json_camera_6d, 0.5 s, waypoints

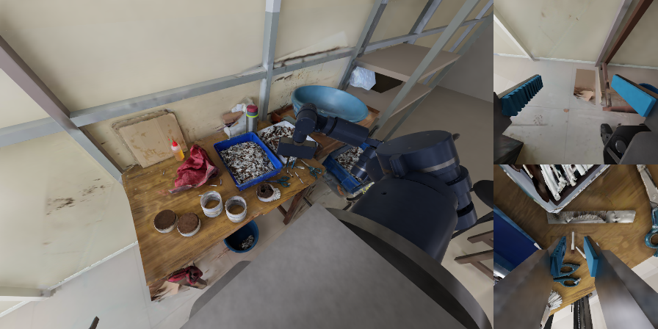R 220 6 818, -2 66 76, 98 16 -12, 23. L -551 555 522, -45 2 89, 78 -47 40, 92. Base. Head -38 50. Camera 656, 1 -65 -76
{"right": {"position": [0.220, 0.006, 0.818], "rotation": [0.201, -0.738, 0.645, 0.979, 0.163, -0.119], "gripper": 0.023}, "left": {"position": [-0.551, 0.555, 0.522], "rotation": [-0.430, -0.881, -0.197, 0.784, -0.472, 0.404], "gripper": 0.092}, "base": [0.000, 0.000, 0.000], "head": [-0.663, 0.870]}

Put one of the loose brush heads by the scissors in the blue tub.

{"right": {"position": [0.216, 0.019, 0.834], "rotation": [0.203, -0.738, 0.644, 0.979, 0.164, -0.120], "gripper": 0.024}, "left": {"position": [-0.551, 0.555, 0.522], "rotation": [-0.429, -0.882, -0.197, 0.784, -0.472, 0.404], "gripper": 0.092}, "base": [0.000, 0.000, 0.000], "head": [-0.662, 0.870]}
